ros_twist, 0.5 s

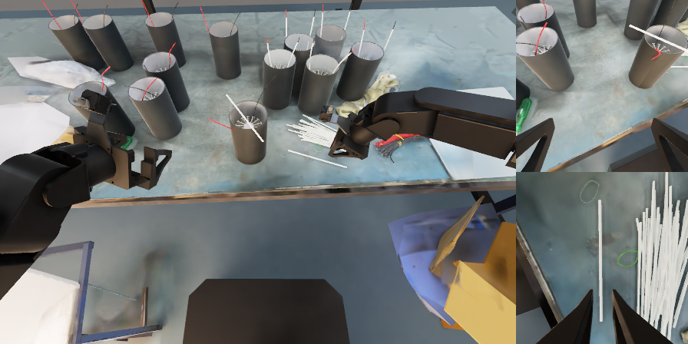R 562 -170 55, 13 36 -92, 94 -35 0, 19. L 471 242 196, 75 -29 -60, -35 -94 1, 99. Base. Camera 217 24 547, 50 1 -87, 0 -100 -1

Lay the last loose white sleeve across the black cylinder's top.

right_twist: {linear: {x: -0.001, y: 0.005, z: 0.004}, angular: {x: 0.01, y: -0.01, z: 0.01}}
right_gripper: {position: 0.020}
left_twist: {linear: {x: -0.001, y: 0.000, z: -0.001}, angular: {x: 0.00, y: 0.01, z: 0.00}}
left_gripper: {position: 0.100}
cmd_vel: {linear: {x: 0.000, y: 0.000}, angular: {z: 0.000}}
